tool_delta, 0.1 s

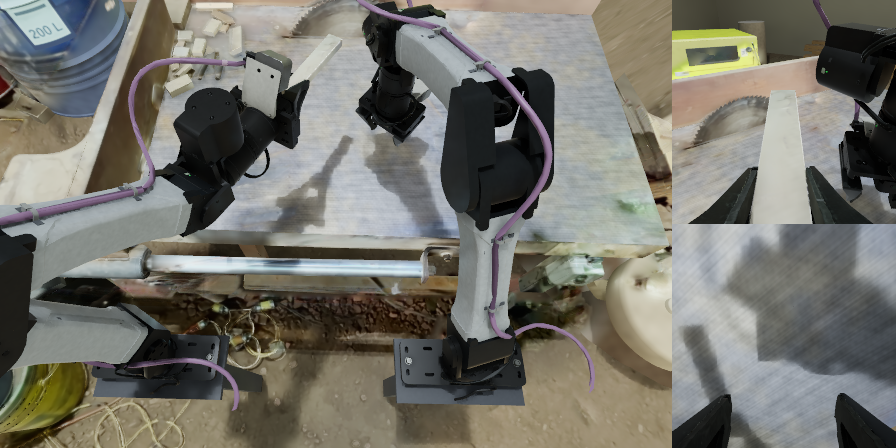R 102 618 476, 3 100 8, 77 3 -63, 54. L -60 457 441, 50 8 86, 87 1 -50, 23. Camera 726, 0 91 41, 100 0 0

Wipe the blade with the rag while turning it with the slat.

R480480488507514494501 L519466500506496499477
